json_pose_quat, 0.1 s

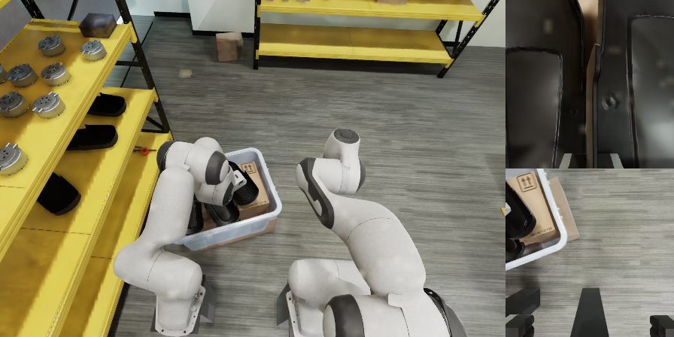R 324 -258 713, -1 -1 -100, 0 -100 1, 78. L 487 115 302, 10 -5 -99, 62 -78 10, 5. Camera -164 -13 1559, 55 1 -84, 5 -100 2
{"right": {"position": [0.324, -0.258, 0.713], "rotation": [0.004, 1.000, 0.000, -0.005], "gripper": 0.078}, "left": {"position": [0.487, 0.115, 0.302], "rotation": [0.041, 0.942, 0.330, 0.037], "gripper": 0.005}}

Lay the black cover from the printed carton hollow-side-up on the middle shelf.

{"left": {"position": [0.437, 0.188, 0.347], "rotation": [0.038, 0.949, 0.312, -0.019], "gripper": 0.000}}
